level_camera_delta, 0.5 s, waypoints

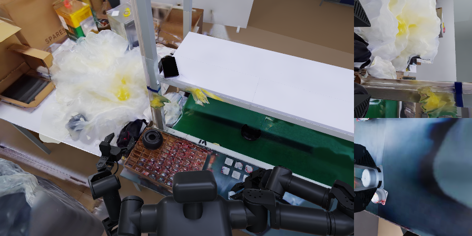R 285 1221 336, -49 87 -4, -26 -19 -95, 33. L -323 1049 625, 21 26 94, 97 3 -23, 108. Camera 1299, -2 82 57, 100 2 0

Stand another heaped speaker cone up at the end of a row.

R506498502496506496487
